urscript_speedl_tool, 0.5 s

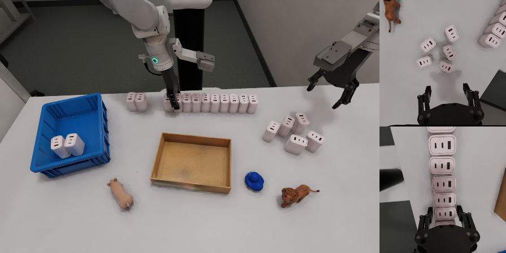R -49 467 473, 18 98 -1, -4 0 -100, 55. L 353 377 389, -14 99 -9, -51 0 86, 72. Camera 510, -1 79 61, 100 2 0

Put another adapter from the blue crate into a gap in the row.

speedl(in_tool([0.007, 0.002, -0.057, 0.00, 0.00, 0.01]), a=5) # right
rq_move(51) # right
speedl(in_tool([0.000, 0.000, 0.000, 0.00, 0.00, 0.00]), a=5) # left
rq_move(0) # left
